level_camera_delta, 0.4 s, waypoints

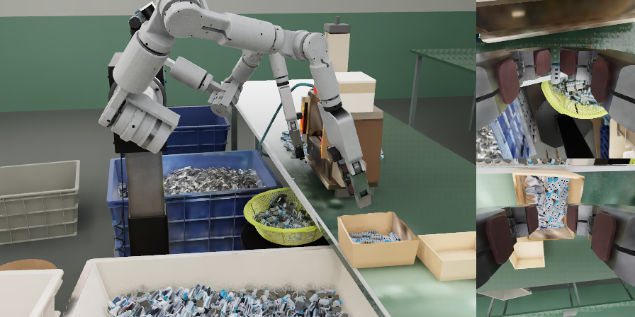R 332 593 1310, 33 93 13, -14 -8 99, 52. L 240 686 1901, 25 96 -14, -7 -13 -99, 17. Camera 769, 0 34 94, 100 0 0

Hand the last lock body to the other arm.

R500500500500500500499 L501500499500499500499
